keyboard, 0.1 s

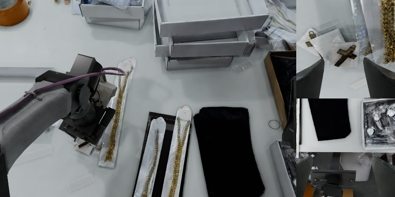R 265 400 148, 2 89 45, 100 -1 -4, 87. L -164 674 240, 3 100 9, 91 1 -42, 57. Camera 703, 0 88 47, 100 0 0

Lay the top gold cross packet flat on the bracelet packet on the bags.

L> f1
